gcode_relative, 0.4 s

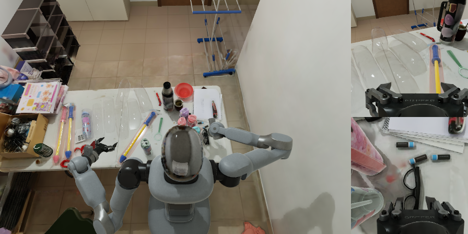R 382 -219 57, 26 3 -96, 12 -99 0, 43. L 299 470 197, 76 -29 -58, -36 -93 0, 102. Camera -190 14 1410, 48 1 -88, 0 -100 -1

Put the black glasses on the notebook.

T1 G91 G1 X0.7 Y0.0 Z-5.5 A-0.1 B0.0 C0.8 S43.0
